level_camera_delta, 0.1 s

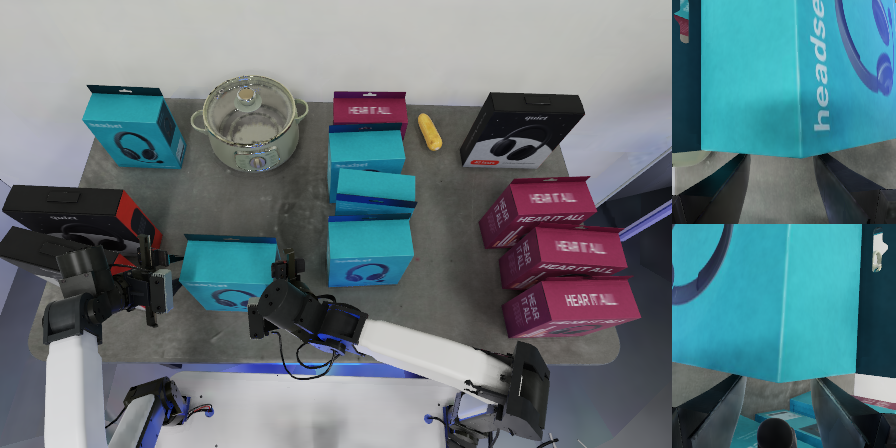R -79 737 253, -38 63 68, -2 -73 68, 41. L -269 738 261, 46 69 56, -1 64 -77, 40. Camera 945, 3 90 44, 100 -4 0

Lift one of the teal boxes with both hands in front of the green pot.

R451490554500479507499 L502486547506498488499
